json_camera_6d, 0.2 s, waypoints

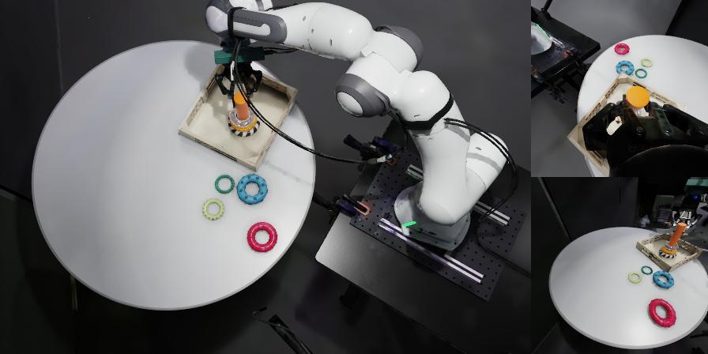R -72 -219 1376, 7 88 48, -100 10 -3, 39. Camera 1419, 0 -29 -96
{"arm": {"position": [-0.072, -0.219, 1.376], "rotation": [0.067, 0.472, -0.879, -0.995, 0.095, -0.025], "gripper": 0.039}}

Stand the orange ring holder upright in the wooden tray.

{"arm": {"position": [-0.072, -0.219, 1.376], "rotation": [0.066, 0.465, -0.883, -0.995, 0.093, -0.025], "gripper": 0.070}}
